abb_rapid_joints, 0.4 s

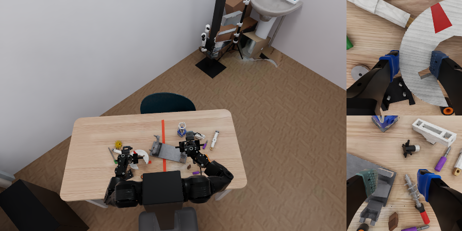R joints 28 46 -46 101 41 -41 -50, 324 -162 140, 52 -7 -85, -1 -100 8, 52. L joints -12 -28 17 80 -32 12 62, 284 211 48, 27 2 -96, 4 -100 -1, 39. Camera -162 -38 1334, 50 -3 -86, -8 -100 -1
T_ROB_R: MoveAbsJ [27.8,46.1,-46.3,100.9,41.2,-40.6,-49.5], vmax, fine, tool0;
T_ROB_R: g_MoveTo 51.9;
T_ROB_L: MoveAbsJ [-12.2,-27.5,17.1,79.9,-32.0,11.9,61.9], vmax, fine, tool0;
T_ROB_L: g_MoveTo 38.8;

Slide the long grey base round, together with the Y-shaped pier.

T_ROB_R: MoveAbsJ [28.8,40.5,-43.4,97.8,38.1,-42.8,-57.5], vmax, fine, tool0;
T_ROB_R: g_MoveTo 50.8;
T_ROB_L: MoveAbsJ [-18.3,-26.2,15.9,74.4,-31.9,12.7,61.4], vmax, fine, tool0;
T_ROB_L: g_MoveTo 0.0;
